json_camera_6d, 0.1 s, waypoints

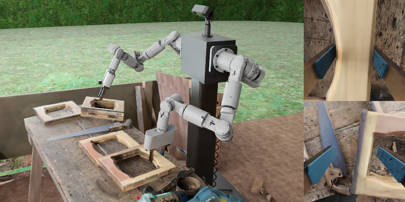R -337 -29 2205, -41 89 18, -20 -28 94, 72. L 22 287 1686, -13 83 55, 84 -20 50, 56. Camera 913, 0 -94 -34
{"right": {"position": [-0.337, -0.029, 2.205], "rotation": [-0.890, -0.351, -0.291, -0.196, -0.280, 0.940], "gripper": 0.072}, "left": {"position": [0.022, 0.287, 1.686], "rotation": [-0.519, -0.528, 0.672, 0.845, -0.196, 0.498], "gripper": 0.056}}

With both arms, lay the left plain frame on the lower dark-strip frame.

{"right": {"position": [-0.309, -0.006, 2.124], "rotation": [-0.861, -0.340, -0.379, -0.292, -0.280, 0.914], "gripper": 0.072}, "left": {"position": [0.008, 0.243, 1.718], "rotation": [-0.505, -0.540, 0.673, 0.851, -0.179, 0.494], "gripper": 0.016}}
